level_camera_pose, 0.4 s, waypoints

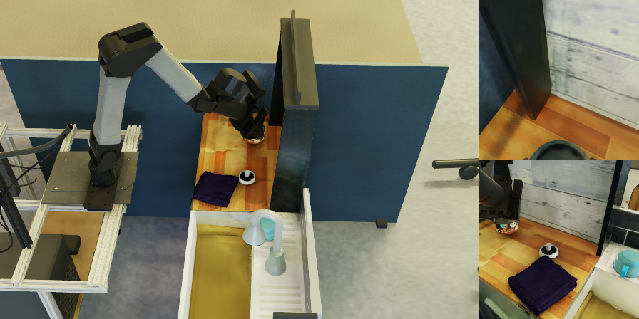R 47 1048 1150, 73 59 34, 41 1 -91, 62. Camera 1184, 0 71 70, 100 0 0
R512762537573559534541501409062

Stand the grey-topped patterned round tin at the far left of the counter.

R512765537574557535543500410054
